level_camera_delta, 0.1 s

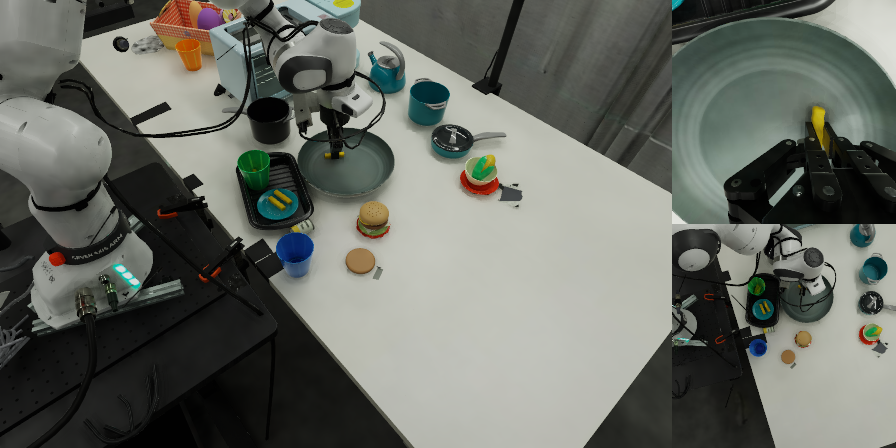R -1 769 849, -1 100 1, -13 -1 99, 12. Camera 791, 0 78 62, 100 0 0

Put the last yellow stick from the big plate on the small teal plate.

R499496499500500500488
